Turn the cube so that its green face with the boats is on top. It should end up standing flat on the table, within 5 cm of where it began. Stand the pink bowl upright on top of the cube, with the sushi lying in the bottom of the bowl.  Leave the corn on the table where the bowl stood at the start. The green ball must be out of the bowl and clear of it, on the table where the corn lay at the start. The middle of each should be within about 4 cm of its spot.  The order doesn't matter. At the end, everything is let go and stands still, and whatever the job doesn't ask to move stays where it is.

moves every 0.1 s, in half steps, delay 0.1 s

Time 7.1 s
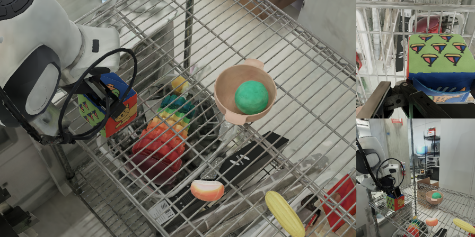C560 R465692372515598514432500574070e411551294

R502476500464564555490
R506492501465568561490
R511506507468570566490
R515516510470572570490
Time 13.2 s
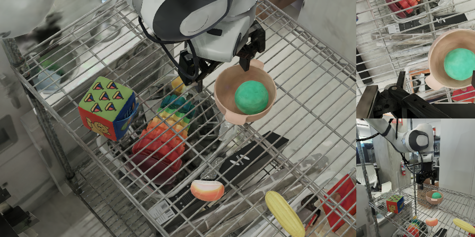C560 R517684375504600503589495545089e427576303

R505504491
R503504494
R501504494
R498502496
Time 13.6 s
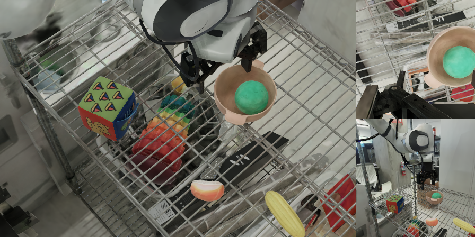C560 R518684374505600503589494545089e426576303

R496500498
R494498501
R494496501
R496494500
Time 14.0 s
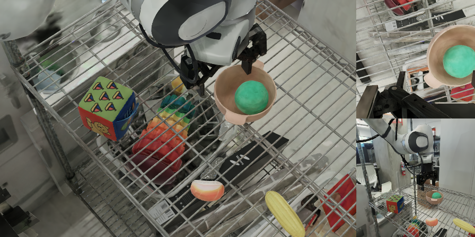C560 R518685374506600502589493545089e426576303

R496494498
R498494498
R498496498
hold
hold
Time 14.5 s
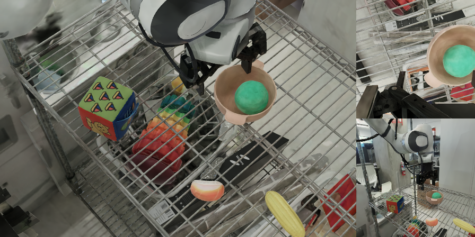C560 R518684374506600503589493545089e426575303

hold
hold
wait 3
R502520500500500500460
R500542502500500500460
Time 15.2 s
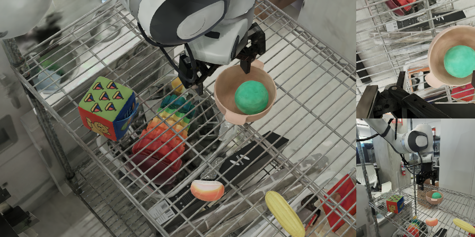C560 R518684374506600503589494545085e426575303

R502562502500500500460
R506574503502500498460
R511572505502500498461
R513564507502500498471
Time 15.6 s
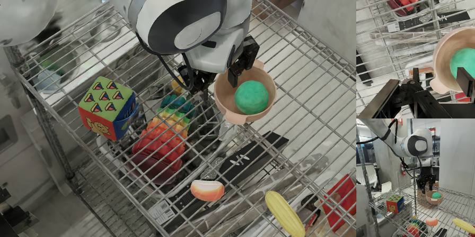C560 R516692373505600502589494545046e427577303

R513554509502500498481
R513544510502500498490
R516532512
R516530514
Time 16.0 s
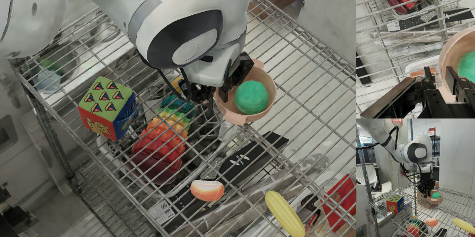C560 R516697372505600501589494545026e427580304

R516528514
R516530516
R516532516
R518532516
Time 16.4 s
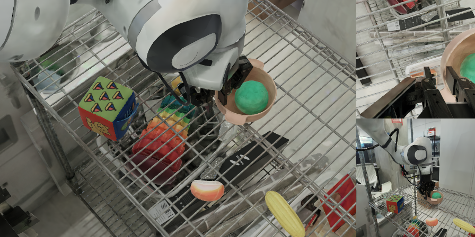C560 R516699372506600501589494545026e427581304

R518528516
R518522516
R516518516
R516516516
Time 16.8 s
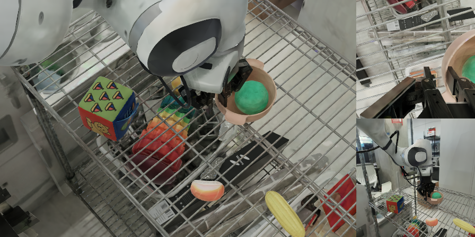C560 R516701372506600501589494546026e428583304

R514512514
R510508513
R505502511
R503498508
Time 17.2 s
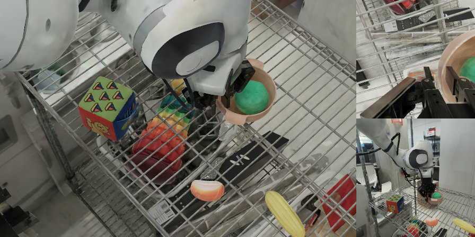C560 R518703373506600502589494545026e429586305

R500496504
R500496498
R498498496
R497498494
